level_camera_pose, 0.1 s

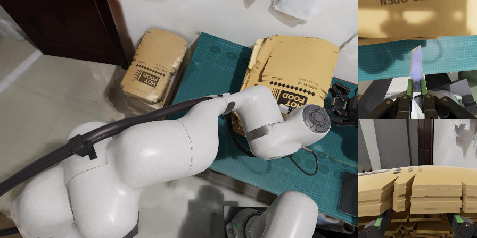R 504 860 372, -91 0 42, 42 0 91, 91. L 305 875 177, -1 100 0, 90 1 -44, 16. Camera 1073, 1 95 31, 100 -1 0
R626715343409500542542500591091 L576719294499600500590501456016

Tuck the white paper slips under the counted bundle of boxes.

L581719301500600500590500456000
